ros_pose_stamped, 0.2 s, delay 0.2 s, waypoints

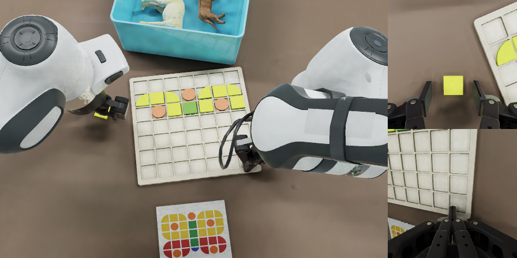R 368 -66 19, -7 36 -93, 20 -91 -37, 0. L 456 205 13, 26 -6 -96, -20 -98 1, 54. Camera -2 1 860, 46 3 -89, 7 -100 0
right_pose: {position: {x: 0.3677, y: -0.0662, z: 0.0185}, orientation: {x: -0.977, y: -0.104, z: 0.015, w: 0.186}}
right_gripper: {position: 0.0003}
left_pose: {position: {x: 0.4564, y: 0.2053, z: 0.0134}, orientation: {x: 0.986, y: -0.100, z: 0.132, w: 0.017}}
left_gripper: {position: 0.0544}

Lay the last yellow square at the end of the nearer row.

right_pose: {position: {x: 0.3580, y: -0.0713, z: 0.0096}, orientation: {x: -0.978, y: -0.101, z: 0.019, w: 0.184}}
left_pose: {position: {x: 0.4555, y: 0.2054, z: 0.0149}, orientation: {x: 0.986, y: -0.102, z: 0.133, w: 0.015}}
left_gripper: {position: 0.0535}
